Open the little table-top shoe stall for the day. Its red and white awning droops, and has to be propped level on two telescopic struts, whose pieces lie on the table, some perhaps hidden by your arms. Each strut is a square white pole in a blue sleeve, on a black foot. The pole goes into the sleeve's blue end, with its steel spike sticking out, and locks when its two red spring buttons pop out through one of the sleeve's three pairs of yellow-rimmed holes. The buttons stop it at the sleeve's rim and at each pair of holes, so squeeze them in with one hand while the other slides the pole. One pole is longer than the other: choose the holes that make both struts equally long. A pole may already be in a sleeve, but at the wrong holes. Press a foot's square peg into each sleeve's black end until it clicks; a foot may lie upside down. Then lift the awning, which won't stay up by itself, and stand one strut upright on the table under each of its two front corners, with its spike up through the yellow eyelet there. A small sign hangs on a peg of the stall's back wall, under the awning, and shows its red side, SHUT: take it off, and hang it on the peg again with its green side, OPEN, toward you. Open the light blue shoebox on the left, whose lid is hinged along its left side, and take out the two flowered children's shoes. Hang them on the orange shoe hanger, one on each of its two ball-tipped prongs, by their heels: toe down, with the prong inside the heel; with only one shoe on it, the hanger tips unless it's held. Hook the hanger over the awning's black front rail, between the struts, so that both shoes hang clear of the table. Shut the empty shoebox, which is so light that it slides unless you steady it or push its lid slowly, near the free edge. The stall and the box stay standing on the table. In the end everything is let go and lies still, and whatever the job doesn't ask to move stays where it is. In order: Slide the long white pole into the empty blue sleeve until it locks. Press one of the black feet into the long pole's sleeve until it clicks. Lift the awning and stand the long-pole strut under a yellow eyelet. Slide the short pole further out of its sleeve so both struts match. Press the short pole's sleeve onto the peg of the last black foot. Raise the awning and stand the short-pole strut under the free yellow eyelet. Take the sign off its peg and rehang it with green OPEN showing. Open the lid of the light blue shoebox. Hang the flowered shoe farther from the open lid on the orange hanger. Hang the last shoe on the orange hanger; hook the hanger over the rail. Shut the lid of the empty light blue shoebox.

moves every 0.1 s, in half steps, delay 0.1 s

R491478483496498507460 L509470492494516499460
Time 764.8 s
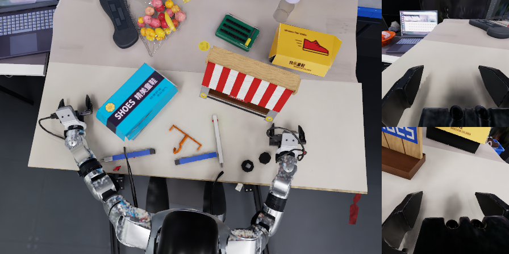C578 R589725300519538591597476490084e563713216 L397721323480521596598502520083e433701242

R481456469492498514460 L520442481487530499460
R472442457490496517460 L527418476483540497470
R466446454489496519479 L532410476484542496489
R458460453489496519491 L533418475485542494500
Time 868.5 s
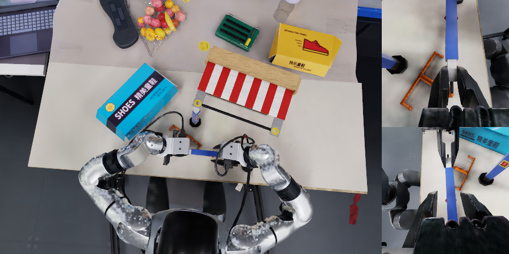C578 R518706271424565507511502599036e576685231 L500715272566575493490499400012e433683253

R473540508
R474542506502498501500
R480530503
R487528502
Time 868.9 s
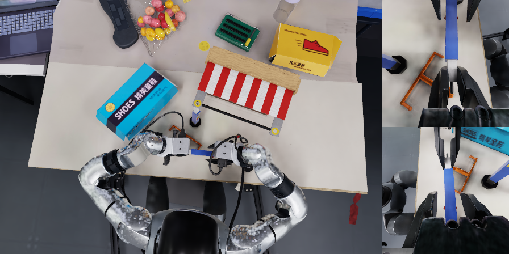C578 R514711272424565507511501599036e574688233 L500715272566575493490499400012e433683253

R491526500
R491526500
R494518499
R494516499
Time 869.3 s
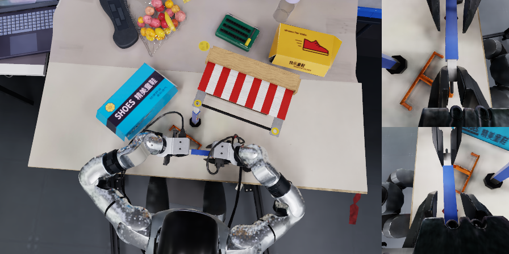C578 R513715273424565508511501599036e574690233 L500715272566575493490499400012e433683253

R494518499
R492520498
R495520497
R495516497
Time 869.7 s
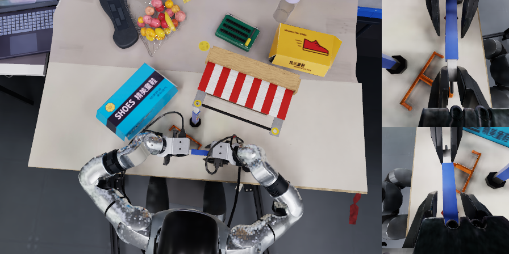C578 R512718273424565508511501599036e573691233 L500715272566575493490499400012e433683253

R495510497
R495504497
R497504496
R497504496
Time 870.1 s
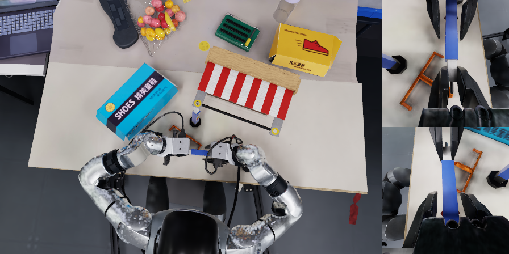C578 R512718273424565508511501599036e573692232 L500715272566575493490499400012e433683253

R496504495
R497502496
hold
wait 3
R500500500499500502472
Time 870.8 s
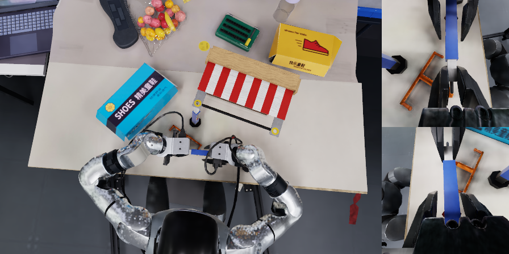C578 R512719272424565507511501599036e573692232 L500715272566575493490499400012e433683253

R500500500499500502472
R499500502499500502483
R499500502500500500491
R499500502500500500491
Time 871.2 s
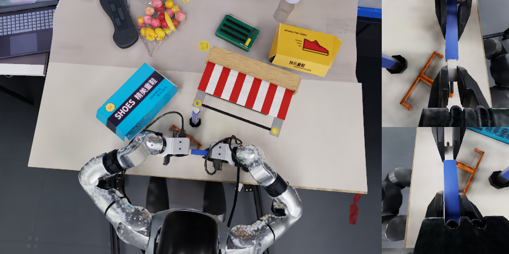C578 R512719272424564507510502599018e573692232 L500715272566575493491499400012e433683253

R500500500500500500491
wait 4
L495500502
L487500502
L485500503
L482498504
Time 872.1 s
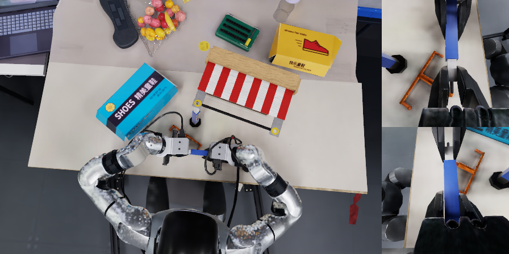C578 R511719272423564506510502600018e573692232 L499715272567574493490499400012e432683252

R503500502 L482500504
R503500502 L482500504
R503502502 L479500504
R503500502 L476500505
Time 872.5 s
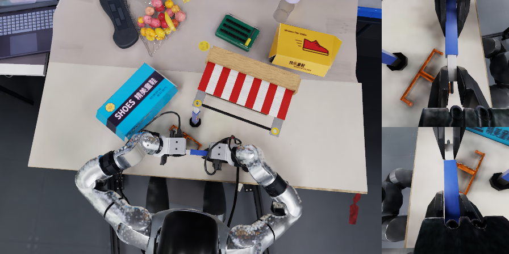C578 R511719272423564506510502600018e573692232 L497715272567574493490499401012e430683250

L481500505
L481500505
L480500503
L480500503
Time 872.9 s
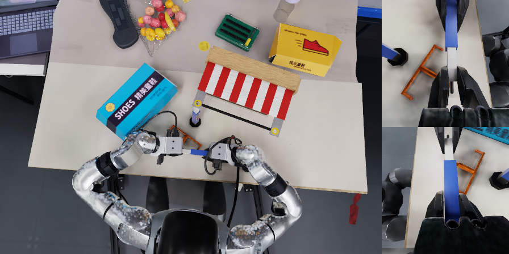C578 R511719272424564506510502599018e573692232 L494715272567574493490499400012e429682248

L480500503
L480500503
L480500503
L480500503
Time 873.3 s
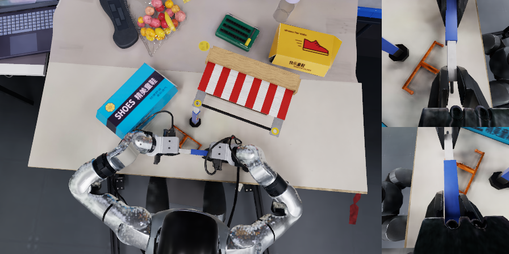C578 R511719272424564506510502600018e573692232 L492715273567574493490499400012e427681247

L477500503
L477500503
L480500503
L480500503
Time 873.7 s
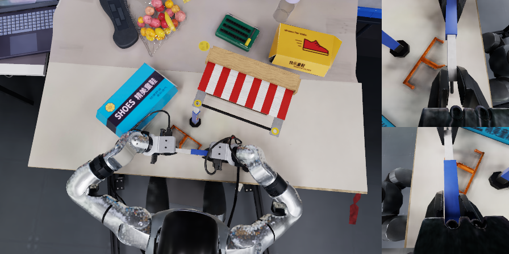C578 R511719272424564507510502599018e573692232 L490715273567574493490499400012e426680245

L483500502
L486500501
L487500502
L486502501
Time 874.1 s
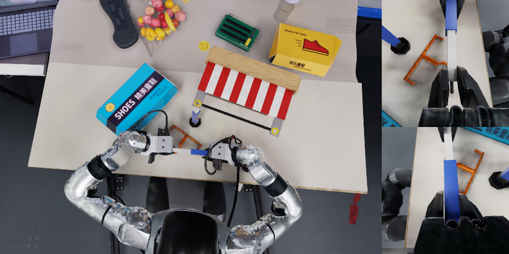C578 R511719272424564507510502599018e573692232 L487715273567574493490499400012e425679244

L486502501
L490500501
L493500501
L493500501
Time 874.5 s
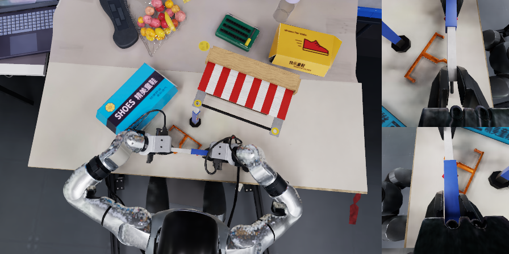C578 R512719272424564507510502599018e573692232 L487715273567574493490500400012e425679243

L493500501
L493500501
L495502502
L496502500
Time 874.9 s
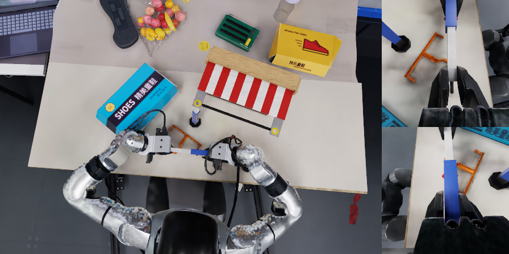C578 R511719272424564507510502599018e573692232 L486715273567574493490499401012e425679243

L497502501
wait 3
R502502501500500500519
R502502501500500500519
R498500499500500500514
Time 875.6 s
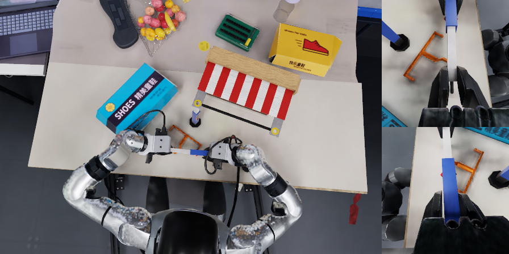C578 R512719273424565507511502599028e573692232 L486715273566575492490498400012e425679243

R494496494
R494498494
R497498498
hold
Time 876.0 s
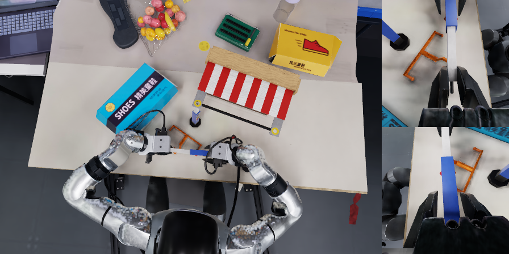C578 R512719273425565508511501599035e573691232 L486715273566575492490498400012e425678244

R520496497498500487500 L511484504502504508490
R540492498497504473500 L521470507504506518490
R555492496494506462500 L527464506503506527490
R558496496492506461500 L523472499499504530490
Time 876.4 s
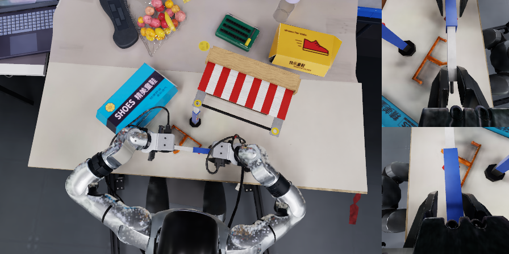C578 R517717273433574509513500599035e574687233 L490709275561579494487502401012e429676249

R559500494490508460500 L520474502497502530490
R560504495491508458500 L519472504498500531490
R554504498492508461500 L519474506498500529490
R546506500494508467500 L515480506499498527490
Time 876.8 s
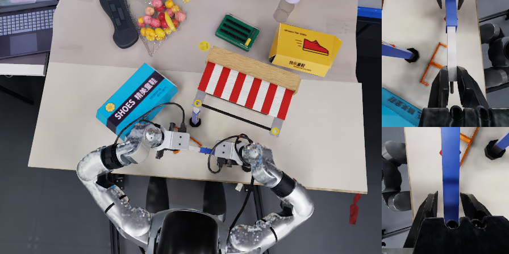C578 R525717272450586506515501599035e575680235 L494703275548587493483502402012e436671257

R537506500495508472500 L512484507497498521490
R525504500497506480500 L504492505499498513490
R520504502497504485500 L504492505499498511490
R518502505499504486500 L506490506500500509490e517470503
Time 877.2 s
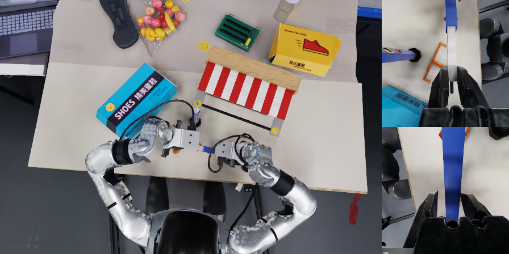C578 R531717271463593504518503598035e574676237 L497700276538592492482499402012e444665262

R518500505499504486500 L510486506501500510490e521464503
R518500505499504486500 L510490503500500509490
R516500504499504486500 L511492501500500509490
R515500506499504486500 L510490503500500509490
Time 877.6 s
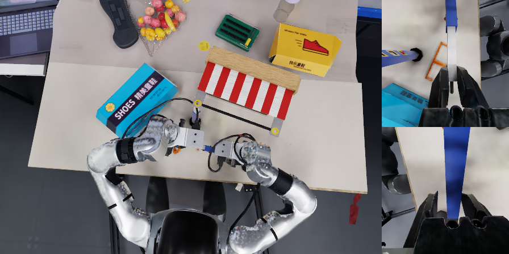C578 R533717271470595503518503598035e574674238 L498698277533594493481499402012e446661262

R512500507500504488500 L505492503501500507490
R509500505499504493500 L502496505
R506500506 L501498503e502486497
R503498506 L503498504e502488497
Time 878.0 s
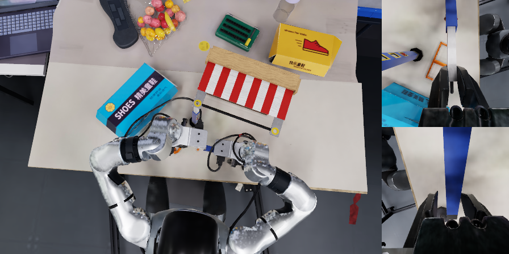C578 R534718271475597502519503598035e573672239 L499697277530595493481499402012e449659263

R502498508
R502498508
R503498506
R503498504
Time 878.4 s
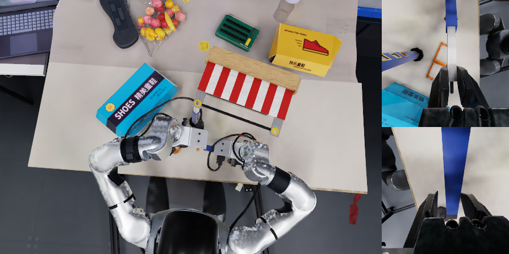C578 R534717271476597503520502598035e573672239 L499697277530595493481498402012e449658263

hold
hold
R500500500500500500472
R500500500500500500472
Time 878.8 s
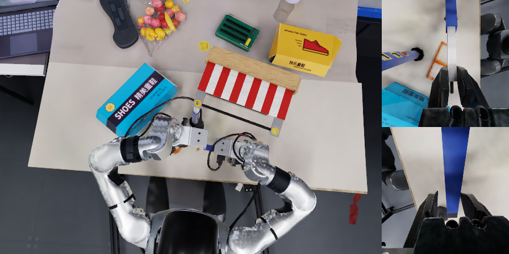C578 R534717272476597503520502598030e573672239 L499697277530595493481499402012e449658263

R500500500500500500484
R500500500500500500491
R500500500500500500491
R500500500500500500491
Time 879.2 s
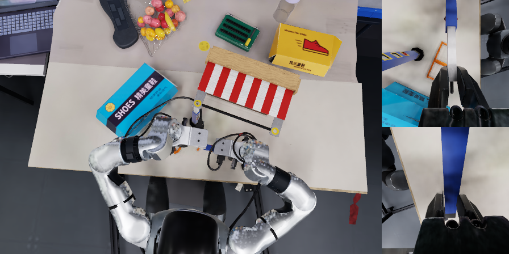C578 R534717272476597503520502598018e573672239 L499697277530595493481499402012e449658263

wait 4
L500498500500500500523
L500498500500500500523
L500500500500500500518
hold
hold
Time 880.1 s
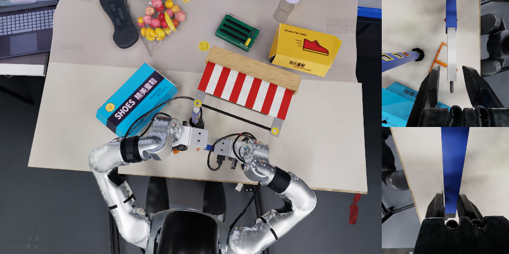C578 R534717272476597503520502598018e573672239 L499697277530595493481499402033e449657263

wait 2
R529496493
R558494487
R554494485
R552492486 L498500499497500496507
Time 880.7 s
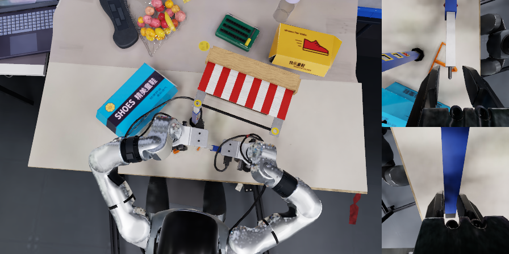C578 R541717270477597503522502598018e576671234 L499697277530595493481499402033e449658263

R559492485 L499500497497500494507
R553494487 L501498498499500493500
R530492492507500513490 L503496499500500488500
R518490492510502524490 L501496498498500483500e476504489
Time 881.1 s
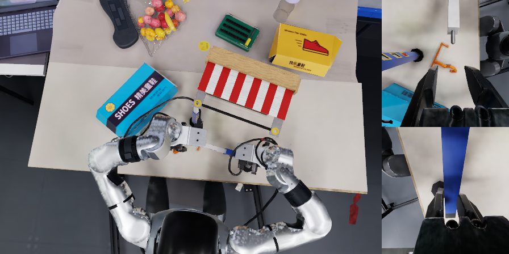C578 R551716268476597503521502598018e580668225 L499697277533594492481498402040e447659262

R511486492513508537490 L501496498497500477500e468508487
R494480499517508544490 L503496495497502477500
R487478502519510548490 L512504491496502479500
R485476503521510548490 L518502492497502477500
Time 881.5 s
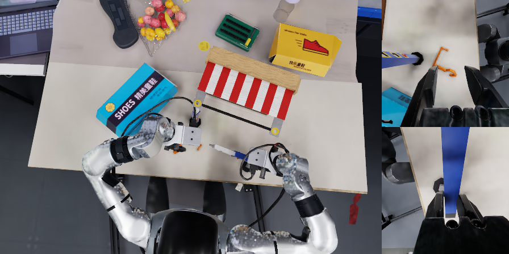C578 R553715266456589512527500596018e581666215 L499698277544589490482498402040e443661261

R487476502521512548490 L535512487498500478500
R486474504522512547490 L545518486498500478500
R488474505522512547490 L560528479499500481500
R489478503520512546490 L566534477500500484500
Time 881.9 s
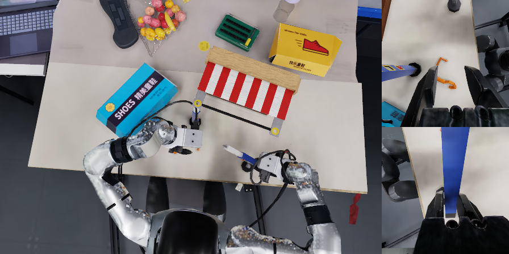C578 R552713265439576523533498594018e581663209 L505701275554584489482498402040e443666261

R494482503514510533490 L549524482500500488500
R496484503514510533490 L548524484500498488500
R497488501513512535490 L555528483500498488500
R500492500510512531490 L549524482499500490500
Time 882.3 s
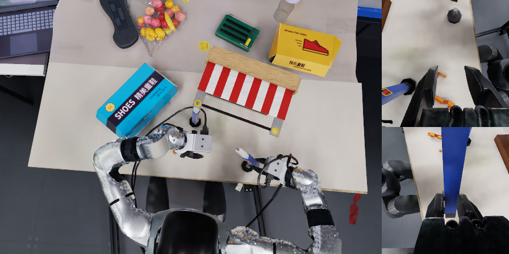C578 R550711265426560531538498593018e581663208 L514707272560579488483498401040e447672264

R497490501512512532490 L548526484500498491500
R497492501513514535490 L554532485500496488500
R500494500511512529490 L548526484499498490500
R501494503511512529490 L546524487501498489500
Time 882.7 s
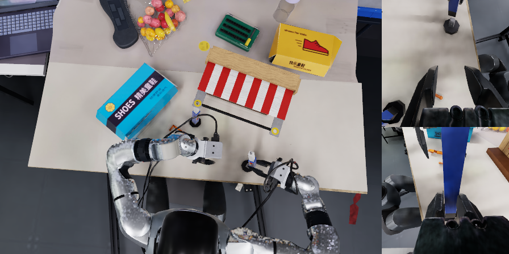C578 R549711264418541540543499590018e582667207 L525713268565575487483498401040e454680266

R502494501511512529490 L545526486500498491500
R501496498508512530490 L548530484499500490500
R503496499505508519490 L531516494501500494500
R504496500503506511490 L524514495503500495500
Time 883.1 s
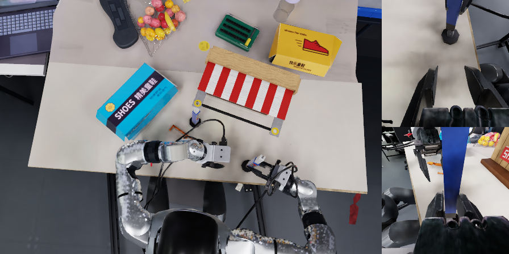C578 R548710265415526545547500588018e582671207 L532718265569571487484497401040e458686266

R505500498501506507490 L522514494
R505500498499506506490 L524514490501500494500
R504500497499506506490 L520512493
R504500500499504506490 L517510494
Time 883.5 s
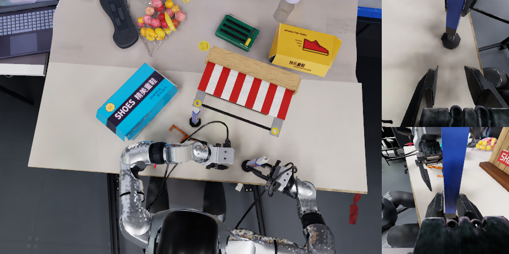C578 R549710265415523547548501588018e582672207 L535720264571570488485498401040e461688265

R503502499 L517508494502502497500
L516508493
R501500498501502503490 L516508493500500496500
L514506492
